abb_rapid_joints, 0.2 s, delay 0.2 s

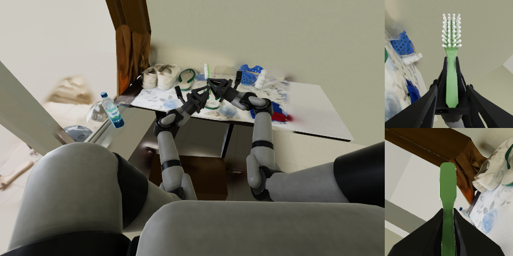R joints -8 -15 14 -94 48 61 -32, 658 -3 158, 58 79 23, 46 -8 -88, 14. L joints 6 -20 12 -103 51 59 -35, 619 7 137, 61 -69 38, -46 7 88, 41. Torso joints 200. Base. Camera 64 61 482, 69 1 -72, 2 -100 0
T_ROB_R: MoveAbsJ [-8.1,-15.5,13.7,-94.2,48.1,60.9,-31.9], vmax, fine, tool0;
T_ROB_R: g_MoveTo 14.1;
T_ROB_L: MoveAbsJ [6.0,-19.9,11.8,-102.9,51.3,58.8,-34.8], vmax, fine, tool0;
T_ROB_L: g_MoveTo 41.1;
Set_torso [200.0];
Set_base [0.0,0.0,0.0];

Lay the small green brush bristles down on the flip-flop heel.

T_ROB_R: MoveAbsJ [-9.6,-12.8,13.7,-93.7,47.7,61.1,-34.3], vmax, fine, tool0;
T_ROB_R: g_MoveTo 0.0;
T_ROB_L: MoveAbsJ [5.0,-18.2,15.9,-103.1,53.3,61.6,-35.5], vmax, fine, tool0;
T_ROB_L: g_MoveTo 42.5;
Set_base [-0.1,-0.1,0.0];
